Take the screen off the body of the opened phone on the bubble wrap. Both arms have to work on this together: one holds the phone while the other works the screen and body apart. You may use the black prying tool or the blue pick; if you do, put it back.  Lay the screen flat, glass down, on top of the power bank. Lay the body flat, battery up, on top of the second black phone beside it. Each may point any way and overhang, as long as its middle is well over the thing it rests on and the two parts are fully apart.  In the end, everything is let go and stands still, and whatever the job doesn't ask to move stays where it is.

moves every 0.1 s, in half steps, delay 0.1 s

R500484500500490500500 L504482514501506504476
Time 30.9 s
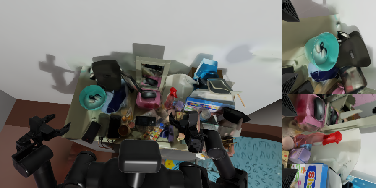C565 R564731329494560580600503505103e617727228 L394731318534560572590501456104e398738218

R498470500500478500500 L508464527500510510476
R509460505502478498500 L509454535500514512480
R509458505502478498500 L509452535500514512491
R507458505502478500500 L509454535500514512500
R507458505502478500500 L511452535500514512500e445446537
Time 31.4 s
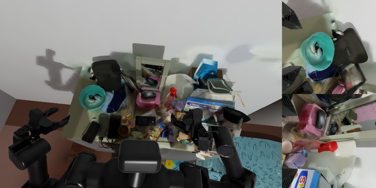C565 R563723328476560576596503527103e620722230 L396721326536563568584509447080e388731225

R507472505502488500500 L505472521501508506500e466462519
R507486505 L497490507
hold
hold
hold
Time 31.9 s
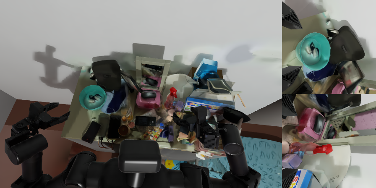C565 R563720329472560575595503532103e622719233 L397717329537564567582511444080e381725229

L500498502e496494501
L503494508499502504500e489486506
L506490515497506509500e480472513
L516486524498510510500e470460519
L521482531498514512500e465448525
L528476536496516515500e461434534
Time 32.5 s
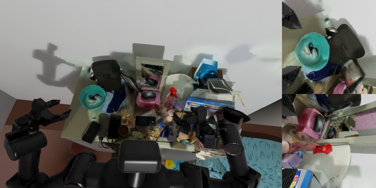C565 R563719329472560575595503532103e622719233 L400714333537567564577516439080e377717233

L538476541494518515500e460422544
L551476543494520517500e464412554
L563476545495522519500e469404561
L577480543493526519500e476396572
L589484541491526520500e488392581
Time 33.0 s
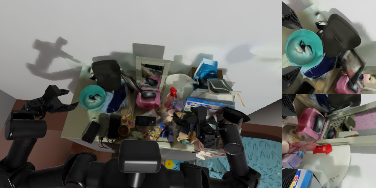C565 R563719329472560575595503532103e622719233 L415709344538576553562522425080e370696247

L603492537491526520500e499390589
L615498527489528520500e514390595
L626508517487528518500e529394601
L633518508487528518500e546400602
L635524496487528518500e560408600
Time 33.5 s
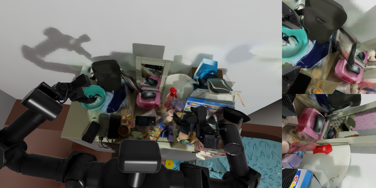C565 R563719329472560575595503532103e622719233 L444709350536586537539522411080e374670269

L639532481486526516500e571418598
L637538469486524514500e583428593
L631542458484524515500e590438588
L624544449484522515500e597448580
L616546440486522514500e600460572
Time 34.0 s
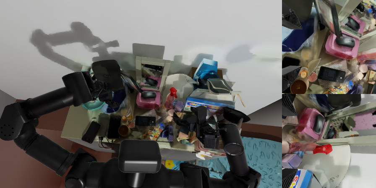C565 R563719329472560575595503532103e622719233 L478719341531594517518512402080e393653291

L604544436486520512500e596470562
L591542434488516512500e591478553
L578538438489514510500e585486542
L564532442489512510500e574490533
L549526452491510507500e560494525
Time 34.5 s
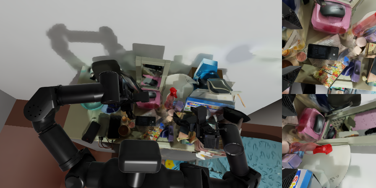C565 R563719329472560575595503532103e622719233 L499728325523597503504502400080e413647304

L535520464495508505500e543498516
L521512477e526500508
L511504490e511500504
L504500497
hold
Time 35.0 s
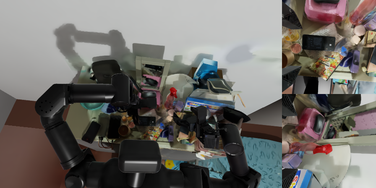C565 R563719329472560575595503532103e622719233 L504731320521598500500500400080e421647307

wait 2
L502508502500500502500e509502505
L505528509503498506500e520512515
L509556519505498509500e536528527
L511584521506498513500e550544537
L513602518509498517500e563558541
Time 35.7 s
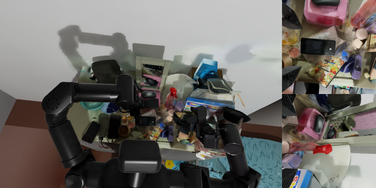C565 R563719329472560575595503532103e622719233 L506740325516598506502506400080e427652311

L514614510509500519500e571568540
L514616500511502519500e574576535
L515612492511504519500e573580527
L518602485509506517500e570578520
L517586481508508513500e560570511
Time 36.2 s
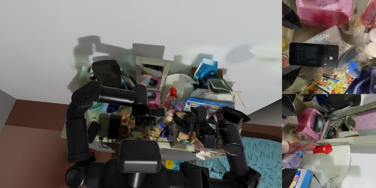C565 R563719329472560575595503532103e622719233 L510766328501598520499520402080e443668318

L513564480507506509500e543556506
L508540483503504506500e529534502
L502520490e514514500
L500506498
hold
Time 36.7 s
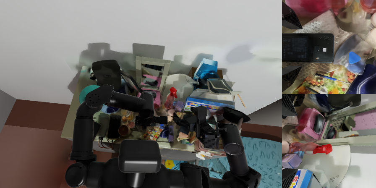C565 R563719329472560575595503532103e622719233 L512775326498597523495523403080e450677320

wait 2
L498504500
L498504500
L500506500
L500506500502500500500
L500506500e506486497
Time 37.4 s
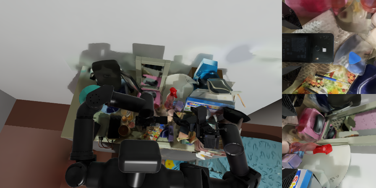C565 R563719329472560575595503532103e622719233 L512776326498597523495523403080e450677320

L500504500e506484497
L499498506
hold
hold
hold
L502500500502500500472
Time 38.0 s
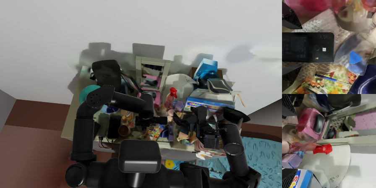C565 R563719329472560575595503532103e622719233 L512776326498597523495523403080e451675319

L500500500502500500472
L500500500500500500478
L500500502500500500486
L500498502500500500486
L500498502500500500486
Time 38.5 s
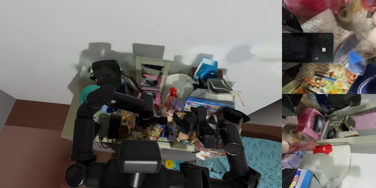C565 R563719329472560575595503532103e622719233 L512776326498597524495524403066e451674319

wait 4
L499488496
L499478494
L500438490499496492490
L498406484496492484490
L499390490494488477490
